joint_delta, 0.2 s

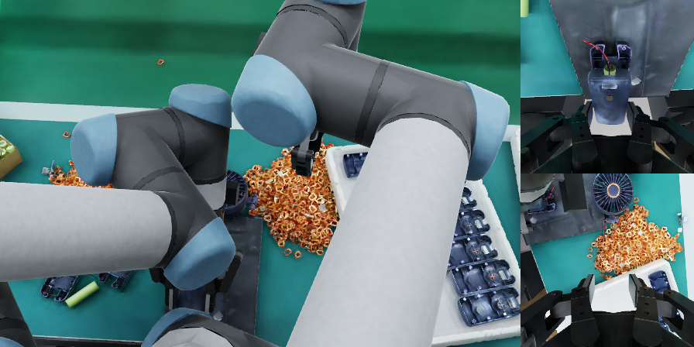R joints -200 -114 129 -104 -90 -98, 331 -157 211, 0 0 -100, 98 -20 0, 40. L joints -234 -93 138 -110 -115 -42, 170 -2 66, -57 6 -82, -11 -99 0, 41. Camera -114 -116 838, 54 3 -84, 5 -100 0

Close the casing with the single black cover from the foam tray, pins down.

R500500500500500500501 L507511495496503507460
